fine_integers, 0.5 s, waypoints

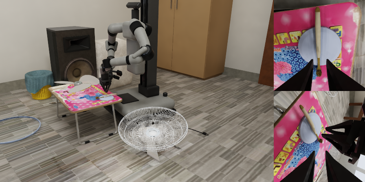R 303 36 392, 44 69 -58, 31 48 82, 19. L 349 115 355, -3 -2 -100, 4 100 -2, 24. Base. Camera 990 1697 968, -47 -81 -34, -87 50 0
30273,3611,39219,7314,24723,12826,1914,34885,11516,35479,-696,-31065,292,2422,0,0,0

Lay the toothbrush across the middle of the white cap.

30271,3611,39217,7318,24733,12802,2038,38324,14756,40047,-766,-31205,165,2582,0,0,3
